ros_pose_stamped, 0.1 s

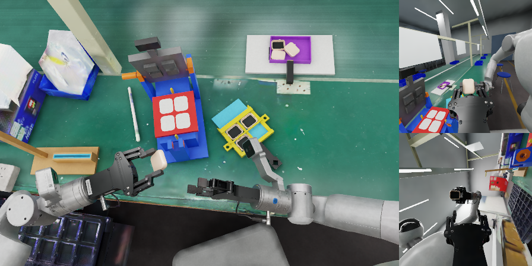R 277 -25 226, 37 82 44, 12 43 -89, 62. L 330 45 315, 2 -99 10, -100 -3 -4, 37. Camera 142 -60 857, 37 0 -93, -31 -94 -12
right_pose: {position: {x: 0.2766, y: -0.0247, z: 0.2264}, orientation: {x: -0.511, y: 0.131, z: -0.150, w: 0.836}}
right_gripper: {position: 0.0618}
left_pose: {position: {x: 0.3301, y: 0.0449, z: 0.3150}, orientation: {x: 0.469, y: -0.478, z: 0.542, w: 0.508}}
left_gripper: {position: 0.0369}

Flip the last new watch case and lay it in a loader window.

right_pose: {position: {x: 0.2892, y: -0.0213, z: 0.2338}, orientation: {x: -0.504, y: 0.172, z: -0.073, w: 0.843}}
right_gripper: {position: 0.0631}
left_pose: {position: {x: 0.2925, y: 0.0410, z: 0.2734}, orientation: {x: 0.468, y: -0.407, z: 0.595, w: 0.512}}
left_gripper: {position: 0.0238}
